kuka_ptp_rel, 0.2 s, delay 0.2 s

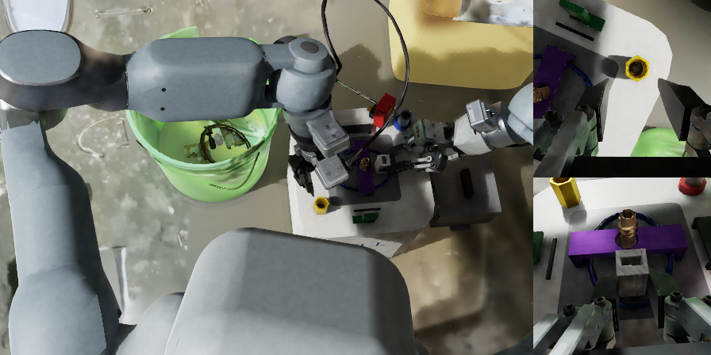R joints 19 47 -94 66 56 25 -59, 455 -137 271, -19 74 -65, 97 24 -1, 22. L joints -24 -64 74 -93 -17 11 68, 370 -28 328, -22 -21 -95, -63 78 -3, 40. Camera -5 9 1450, 32 5 -95, 16 -99 0

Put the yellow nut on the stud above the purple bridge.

R: GRIP(0.0)
L: PTP_REL {A1 0.22, A2 0.86, A3 0.13, A4 0.17, A5 -1.15, A6 0.14, A7 -0.08}
L: GRIP(41.1)
